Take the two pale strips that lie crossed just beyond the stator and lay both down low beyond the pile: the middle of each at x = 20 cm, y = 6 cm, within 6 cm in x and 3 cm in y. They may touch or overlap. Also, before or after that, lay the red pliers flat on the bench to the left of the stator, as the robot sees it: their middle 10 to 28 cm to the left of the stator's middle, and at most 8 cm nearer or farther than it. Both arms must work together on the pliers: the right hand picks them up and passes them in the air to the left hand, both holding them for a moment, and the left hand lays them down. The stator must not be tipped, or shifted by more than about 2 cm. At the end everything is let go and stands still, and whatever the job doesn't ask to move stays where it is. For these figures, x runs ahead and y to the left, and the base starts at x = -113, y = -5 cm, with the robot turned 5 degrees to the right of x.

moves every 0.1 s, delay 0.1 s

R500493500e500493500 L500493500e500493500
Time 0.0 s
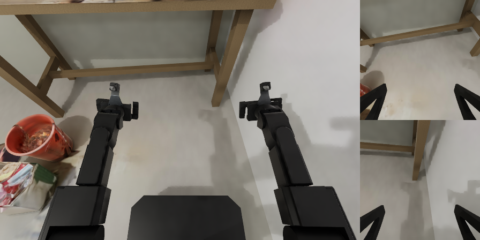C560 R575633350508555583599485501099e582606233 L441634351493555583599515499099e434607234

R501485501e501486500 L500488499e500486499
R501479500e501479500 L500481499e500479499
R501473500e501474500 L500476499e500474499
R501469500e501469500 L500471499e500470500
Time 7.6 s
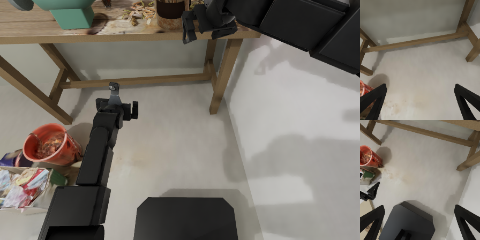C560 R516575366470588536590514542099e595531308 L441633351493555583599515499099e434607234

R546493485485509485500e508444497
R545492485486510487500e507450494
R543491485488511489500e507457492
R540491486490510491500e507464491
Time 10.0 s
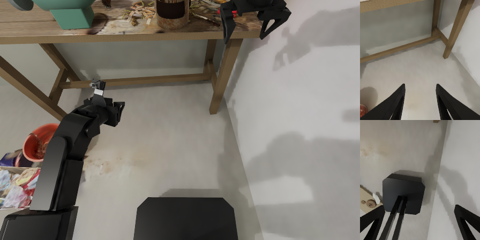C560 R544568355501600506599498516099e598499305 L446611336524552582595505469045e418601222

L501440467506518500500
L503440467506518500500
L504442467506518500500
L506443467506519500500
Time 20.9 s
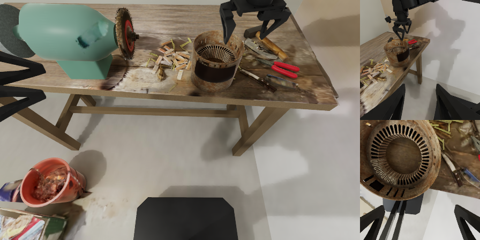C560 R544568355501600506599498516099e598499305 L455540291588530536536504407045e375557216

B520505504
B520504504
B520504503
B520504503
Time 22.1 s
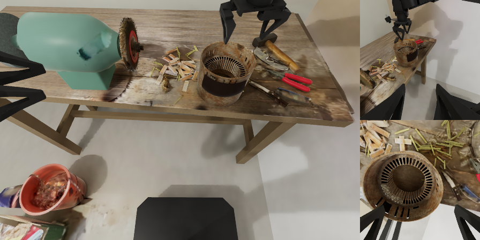C560 R544568355501600506599498516099e598499305 L455540291588530536536504407045e374557216

B519505503
B520505503
B520505503
B520504504
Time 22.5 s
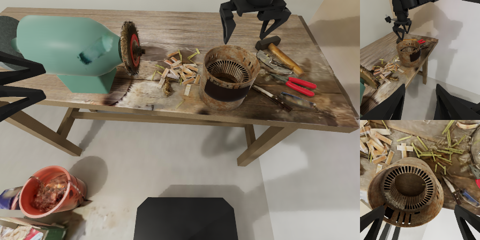C560 R544568355501600506599498516099e598499305 L455540291588530536536504407045e375557216

B520504503
B520504503
B520504503
B520505503
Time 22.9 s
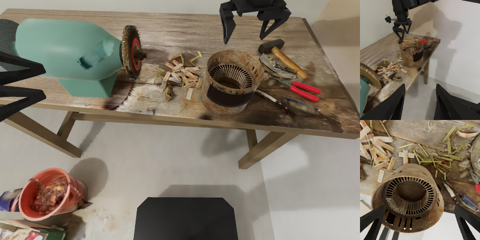C560 R544568355501600506599498516099e598499305 L455540291588530536536504407045e374557216

B520505504
B520505504
B520505503
B520504503
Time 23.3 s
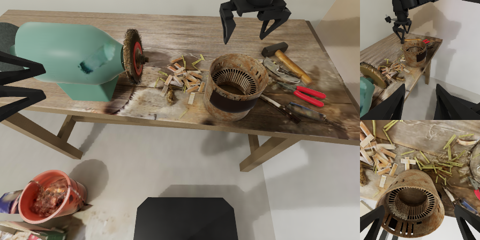C560 R544568355501600506599498516099e598499305 L455540291588530536536504407045e375557216

B520504503
B520504503
B520505503
B520505503
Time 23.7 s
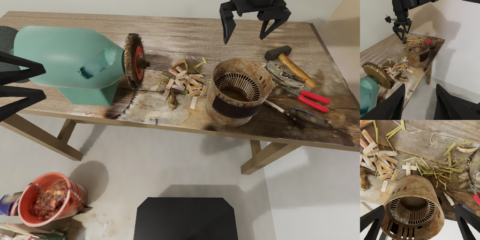C560 R544568355501600506599498516099e598499305 L455540291588530536536504407045e374557216

B520505503
B520504503
B520504503
B520504504
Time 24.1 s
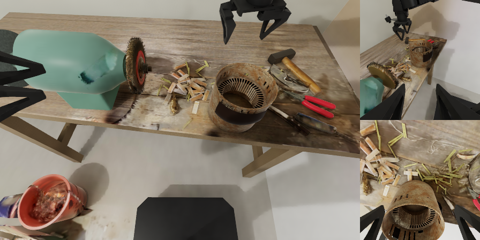C560 R544568355501600506599498516099e598499305 L455540291588530536536504407045e374557216

B520505504
B520505503
B520505503
B520505503
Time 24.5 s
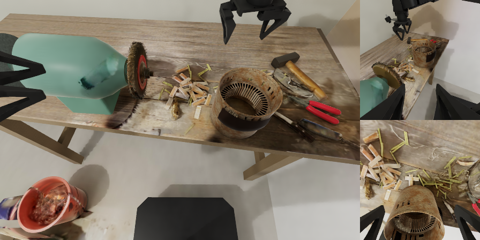C560 R544568355501600506599498516099e598499305 L455540291588530536536504407045e375557216

B520504503
B520504503
B520504503
B520504503
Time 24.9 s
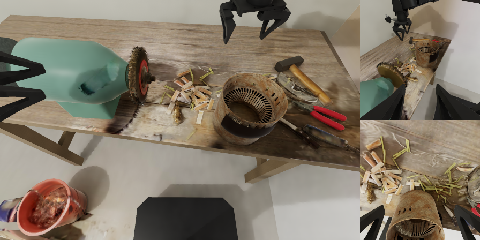C560 R544568355501600506599498516099e598499305 L455540291588530536536504407045e374557216

B520505503
B515504503
B510503502
B506502501
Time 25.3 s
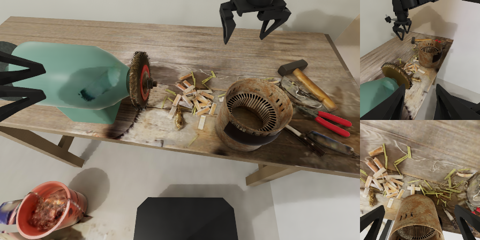C560 R544568355501600506599498516099e598499305 L455540291588530536536504407045e375557216

hold
hold
hold
hold
R499507500499503500465
